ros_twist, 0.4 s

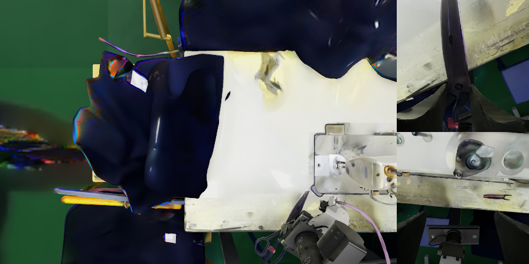R 275 -272 297, 44 2 -90, 0 -100 -2, 87. L 211 94 117, 24 -15 -96, -60 -80 -2, 28. Camera 485 308 803, 0 1 -100, -9 -100 -1

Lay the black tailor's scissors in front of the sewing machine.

right_twist: {linear: {x: 0.000, y: 0.000, z: 0.000}, angular: {x: 0.00, y: 0.00, z: 0.00}}
right_gripper: {position: 0.087}
left_twist: {linear: {x: -0.060, y: -0.176, z: -0.020}, angular: {x: -0.01, y: 0.03, z: -0.94}}
left_gripper: {position: 0.000}
